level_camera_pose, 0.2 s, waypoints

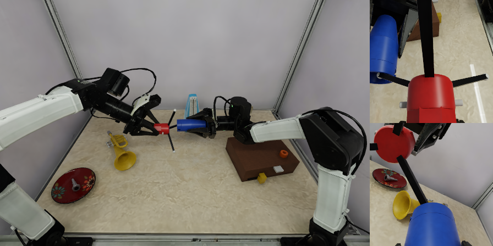R 21 434 512, -100 2 -3, -4 -48 88, 47. L -97 390 441, 82 58 0, -1 0 -100, 34. Camera 659, 0 64 77, 100 0 0
R505608378400502497496452588047 L476597360582558500499500400034

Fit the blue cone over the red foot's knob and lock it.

R503608378400501498498452588002 L476597360582558500499500400000
